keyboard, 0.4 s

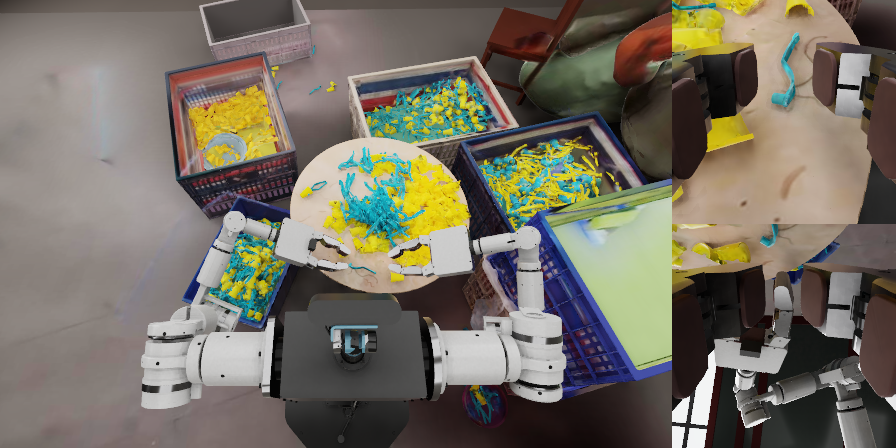R 191 1223 476, -84 54 4, -1 7 -100, 34. L 24 1300 513, 89 44 -15, -17 0 -99, 49. Camera 1354, -1 89 46, 100 1 0

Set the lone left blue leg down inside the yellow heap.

R> x1 L> z3
